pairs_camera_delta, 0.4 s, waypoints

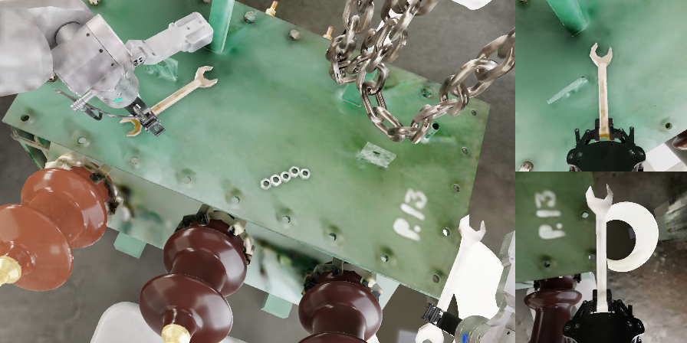R 277 225 836, -1 9 100, 87 49 -3, 16. L -181 -93 890, 6 15 99, 63 76 -16, 15. Camera 849, 14 -31 -94

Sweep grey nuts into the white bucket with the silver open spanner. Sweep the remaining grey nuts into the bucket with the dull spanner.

R: position x=-5 y=-4 z=+1 rotation rx=+0.1 ry=+0.1 rz=+0.1 grip=-16 | L: position x=-1 y=+1 z=+1 rotation rx=-0.1 ry=-0.2 rz=-0.2 grip=+39
